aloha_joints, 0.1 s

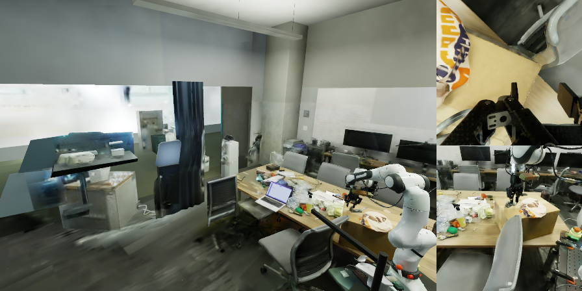R joints -2 7 -9 -118 8 122 2, 554 -75 242, -4 13 -99, 30 95 12, 50. Camera -878 1262 1215, 96 -12 -26, -12 -99 0
[-0.032, 0.129, -0.154, -2.052, 0.147, 2.132, 0.027, 0.57]

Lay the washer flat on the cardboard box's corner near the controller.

[-0.004, -0.008, -0.129, -2.207, 0.087, 2.157, -0.003, 0.57]
